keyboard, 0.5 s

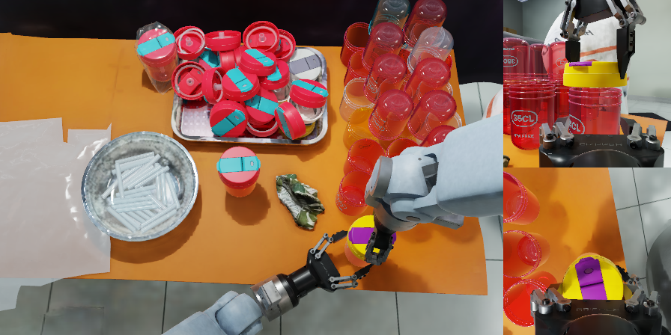R 227 965 244, -1 100 0, -25 0 -97, 82. L 229 1028 245, 88 -1 48, 48 0 -88, 72. Camera 1086, 0 93 37, 100 0 0

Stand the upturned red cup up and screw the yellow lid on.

R> f10 x10 L> r7 x11
